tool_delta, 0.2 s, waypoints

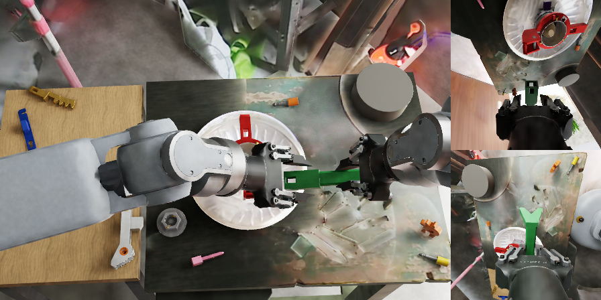R 179 777 328, -26 93 24, 2 26 -97, 22. L 128 786 328, 70 68 21, -3 -26 97, 45. Camera 959, 0 90 44, 100 0 0

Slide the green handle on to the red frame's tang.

R500501500500500499478 L501501504500500500499
